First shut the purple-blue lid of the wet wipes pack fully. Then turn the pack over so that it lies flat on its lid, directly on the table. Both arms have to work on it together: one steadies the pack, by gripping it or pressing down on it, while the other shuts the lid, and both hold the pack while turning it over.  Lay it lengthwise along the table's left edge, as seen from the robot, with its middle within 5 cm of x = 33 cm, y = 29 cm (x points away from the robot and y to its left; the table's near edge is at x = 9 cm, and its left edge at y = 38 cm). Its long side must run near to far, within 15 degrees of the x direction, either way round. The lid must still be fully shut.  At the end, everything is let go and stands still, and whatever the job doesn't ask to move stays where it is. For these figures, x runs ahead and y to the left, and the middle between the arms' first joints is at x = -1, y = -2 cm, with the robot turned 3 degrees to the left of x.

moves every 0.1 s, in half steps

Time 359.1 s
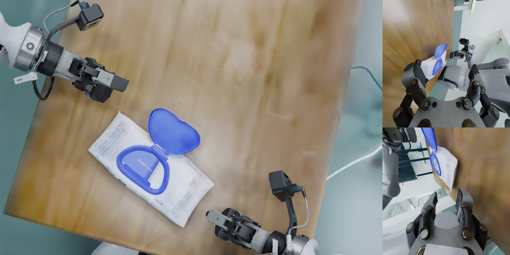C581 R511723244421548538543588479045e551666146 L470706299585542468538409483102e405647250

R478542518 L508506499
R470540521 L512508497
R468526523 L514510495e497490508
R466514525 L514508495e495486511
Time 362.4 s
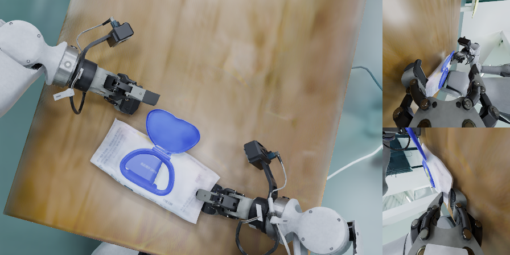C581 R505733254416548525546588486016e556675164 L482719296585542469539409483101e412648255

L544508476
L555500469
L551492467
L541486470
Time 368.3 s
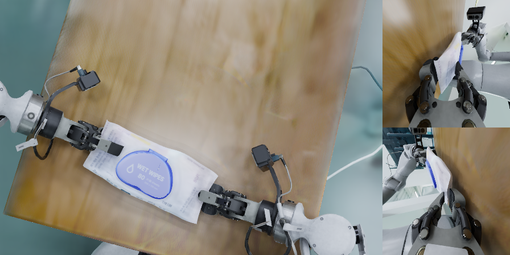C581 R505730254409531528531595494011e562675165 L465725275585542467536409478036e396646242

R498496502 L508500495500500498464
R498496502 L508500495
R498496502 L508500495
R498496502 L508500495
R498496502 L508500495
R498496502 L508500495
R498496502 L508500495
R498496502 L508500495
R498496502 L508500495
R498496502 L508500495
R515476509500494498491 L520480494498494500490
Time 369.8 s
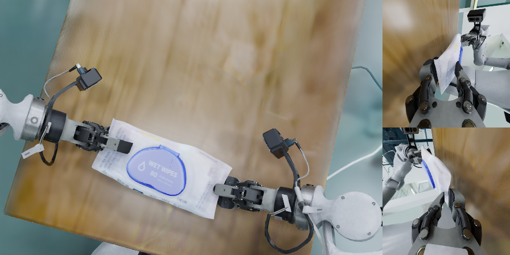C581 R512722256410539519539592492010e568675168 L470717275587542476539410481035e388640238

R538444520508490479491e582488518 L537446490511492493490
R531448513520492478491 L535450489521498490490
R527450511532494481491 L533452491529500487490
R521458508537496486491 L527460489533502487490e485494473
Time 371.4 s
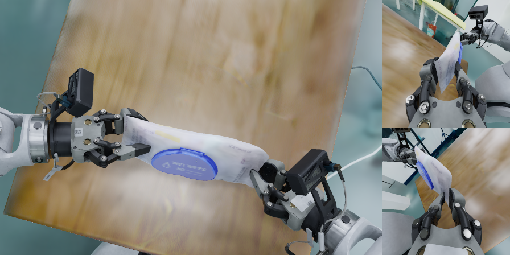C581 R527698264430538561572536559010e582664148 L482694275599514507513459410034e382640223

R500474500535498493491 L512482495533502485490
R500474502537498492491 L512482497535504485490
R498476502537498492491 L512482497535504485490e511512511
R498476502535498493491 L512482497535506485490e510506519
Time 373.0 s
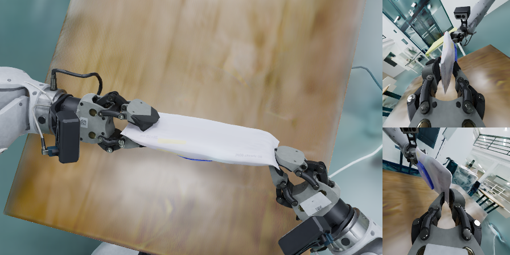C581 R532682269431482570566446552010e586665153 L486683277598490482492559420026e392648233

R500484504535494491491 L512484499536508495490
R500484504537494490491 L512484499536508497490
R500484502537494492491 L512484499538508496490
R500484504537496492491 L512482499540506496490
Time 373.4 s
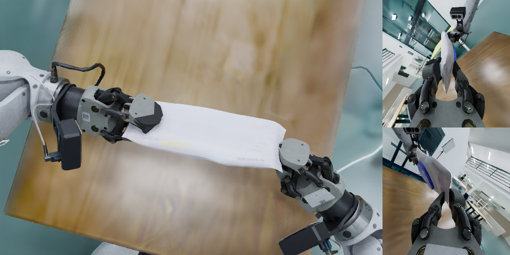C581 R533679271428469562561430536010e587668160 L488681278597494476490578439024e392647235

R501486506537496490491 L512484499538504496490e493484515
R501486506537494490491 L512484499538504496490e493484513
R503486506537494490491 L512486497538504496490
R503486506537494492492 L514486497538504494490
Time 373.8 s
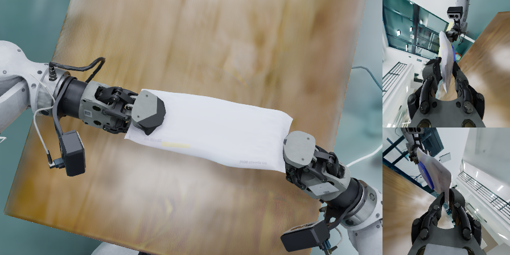C581 R534676272425459551556419517010e587671168 L489679280597499474491592463023e391644237

R503486506539494492492 L512486497538502494490
R501484508539494492492 L512486497538500494490
R501484508537494490492 L512488497538500494490
R501486506537494490492 L512488497537500492490
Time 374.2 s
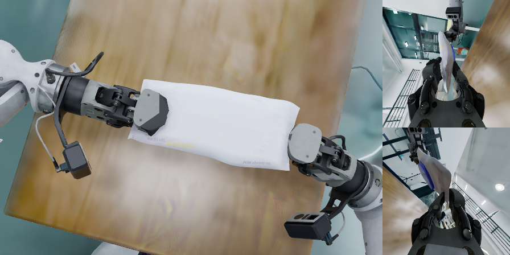C581 R536673274421451537551414495009e586672178 L490677281597503476494599490023e390643236

R503486506539494492492e520494560 L514488497537498492490
R498492504524496496492e520492540 L509492493522500494490
R496498500506496495492 L507496491
R495502494 L507498487
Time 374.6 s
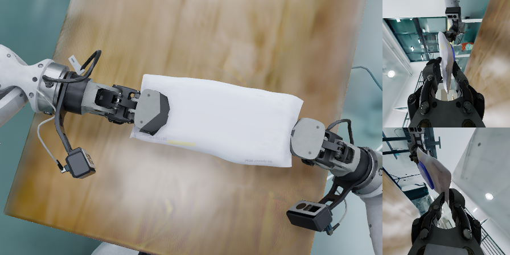C581 R536672275419449530549414484009e588672185 L491676282597504478497600504023e389642236

R497502494 L507498489
R495502494 L507498489
R495502494 L507498489
R495502494 L507498489
R497502494 L507498489
R497502494 L507498489
R495502494 L507498489
R495502494 L507498489
R497502494 L507498489
R497502494 L507498489
R503502492500498500540 L503502490498498498490
R511502489500498500540 L499506488498496498490
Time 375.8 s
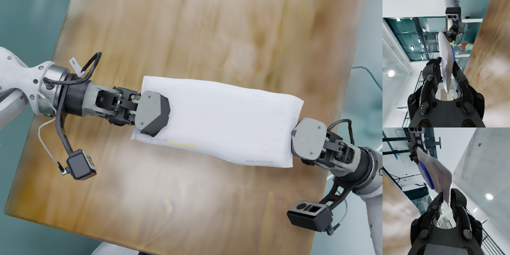C581 R536672274419449529549414484027e589671185 L491676281598504478497600503023e388642235

R523502488500498498540 L489512491500490500490
R531502487500500496530e544478494 L482516498500484500490
R541502486497506490520e562468480 L474522497500478500490
R542506482494506482510 L467524495500474500490
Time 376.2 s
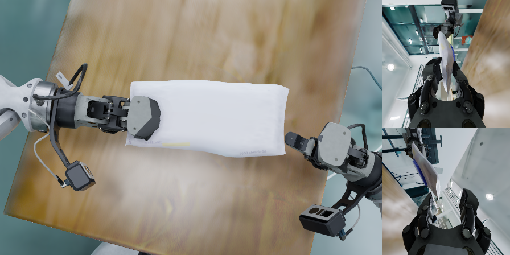C581 R542672273418452532545412484067e596668182 L486680281600504492496600502023e384639229

R544506480492508481500 L461530494498470500490
R544506480490512479500 L457534494498466500490
R540504480492512481500e558452456 L455536492498464502490
R536504480492508483500e553450465 L455536492498464502490
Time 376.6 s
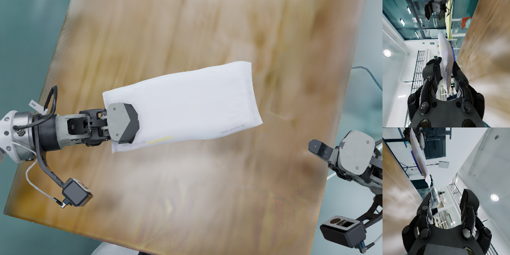C581 R550672271416465541532406485069e605660174 L477687281598505518495600501023e378633222

R530504483492508485500 L457536490498464500490
R529504485492508485500 L457536490498464500490
R527504485492508485500 L457536490498466500490
R527504485490510485500 L457536492498466500490
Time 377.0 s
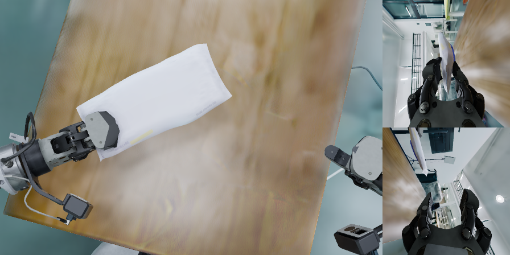C581 R555672269416474548523403487069e611654169 L469694280591506540494600499023e376630216

R525504486491510487500 L457538492498464500490
R523504486491510487500 L457538492498464500490e505518449
R517502488493506489500 L457540494498464498490e511526443
R509502489495502492500 L453540496498462498490
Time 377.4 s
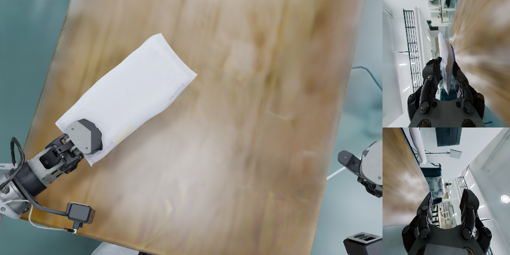C581 R559673268418484555514401491069e616646164 L459703279576508565494600496023e377633206

R503502494 L453542496498462500490
R501502494 L455544496498462500490
L457544496498464500490
L461544496498466500490e536538440
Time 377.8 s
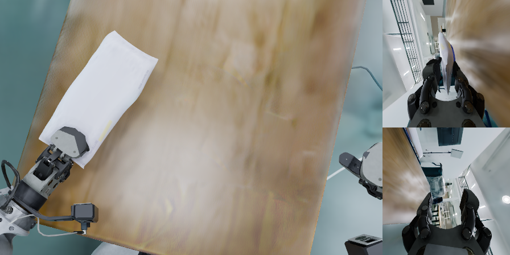C581 R559673267418485556513401492069e617645163 L450711278558510581494600493023e380638198

L466542497498472500490e539538444
L468540499498474500490
L482522500500484500490
L490518499498490500490
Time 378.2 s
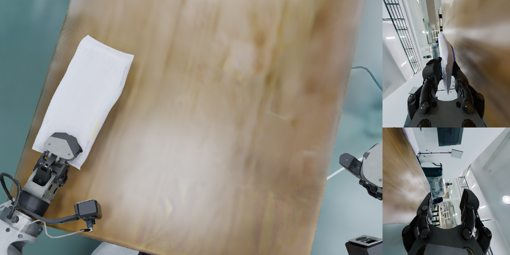C581 R559673267418485556512401492069e617644163 L445719277543512589495599490023e387645190

L488520501496490500490
L488522501496490502490
L494510503500494500490e516512482
L498508502500496500490e516510482
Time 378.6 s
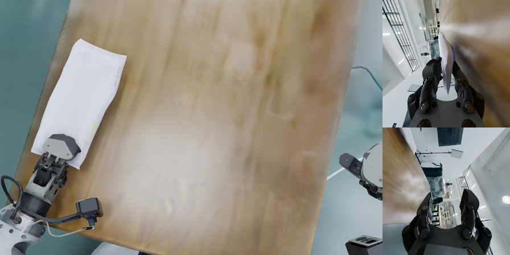C581 R559673267418485556513401492069e617644163 L443723277538515591494599487023e389647188

L494510503498494500490
L496512500
L496510500498496500490
L496510502498494500490
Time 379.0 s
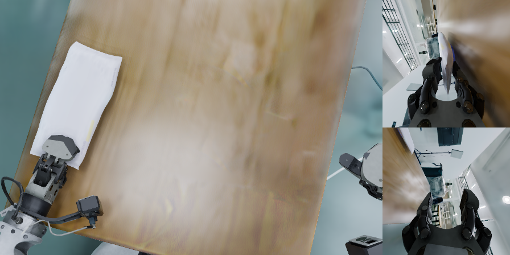C581 R559673267418485556513401492069e617644163 L441726277536517592493599485023e391648186

L498508502
hold
hold
L504496502
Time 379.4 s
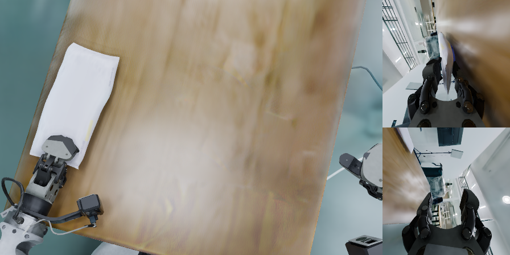C581 R559673267418485556513401492069e617644163 L441727277534518592493598484023e392648186

L504496500
hold
L500504502494500503514
L498510502488500503507
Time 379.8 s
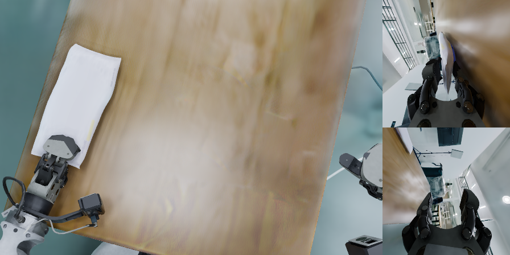C581 R559673267418485556513401492069e617644163 L441728278534520592493598481028e391648186

L498502502488500503525
L498500500488500503519
L498494500492500503523
L496494498494500503512
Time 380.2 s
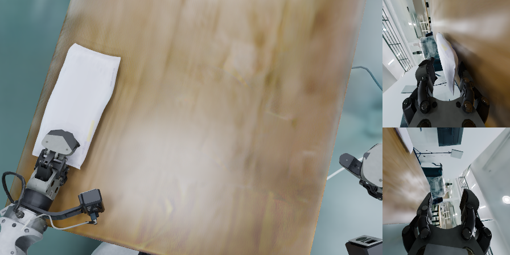C581 R559673267418485556513401492069e617644163 L442727278533526591492597475055e389645187

L492496479494500501507
L488498459
L484504443
L484504439496500502500
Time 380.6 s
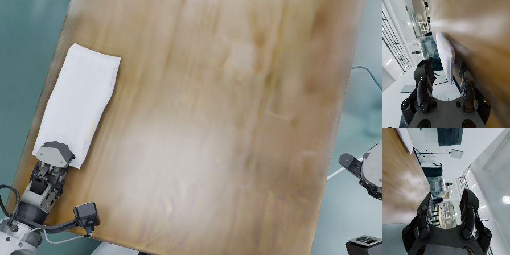C581 R559673267418485556513401492069e617644163 L440726271533527590492596474059e386641185

L485492451490500505500
L490480463488500505500
L494460478488500503500
L494450484488500503500
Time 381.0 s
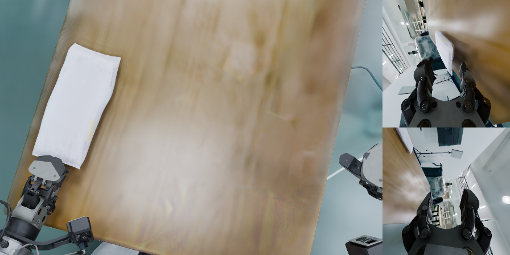C581 R559673267418485556513401492069e617644163 L438722265532534588490594468059e382634183

L497430492490502503500
L499420492490502501500
L501448494
L501486494e496482498
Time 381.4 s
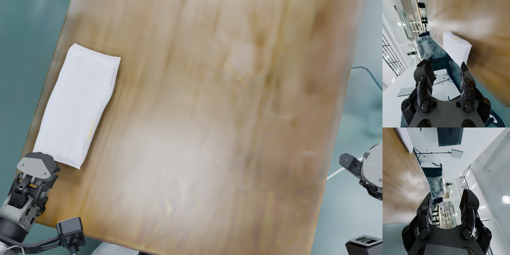C581 R559673267418485556513401492069e617644163 L438708264533538586489592463059e375620188

L495504494e503500490
L496504496
L498504496
L500502498
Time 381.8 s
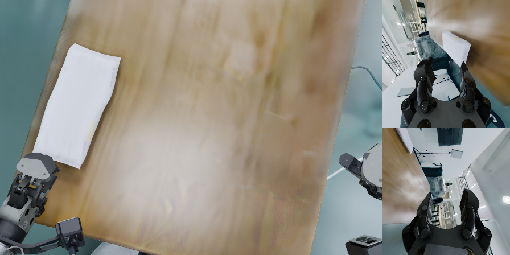C581 R559673267418485556513401492069e617644163 L438708264533539586489592463059e375620187

hold
hold
hold
hold
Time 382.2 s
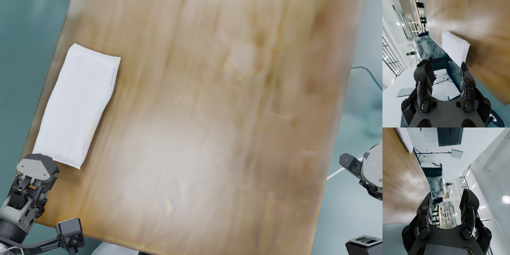C581 R559673267418485556513401492069e617644163 L438708264533539586489592462059e375620187

hold
hold
hold
hold
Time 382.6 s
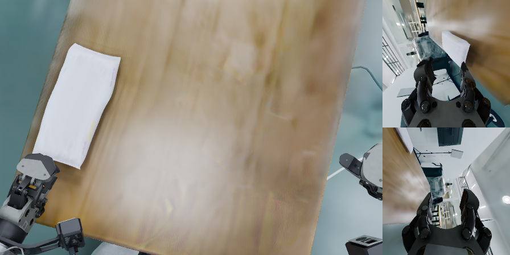C581 R559673267418485556513401492069e617644163 L438708264533539586489592462059e375620187

hold
hold
hold
hold
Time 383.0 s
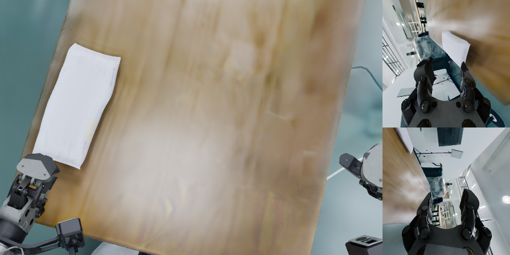C581 R559673267418485556513401492069e617644163 L438708264533539586489592462059e375620187

done
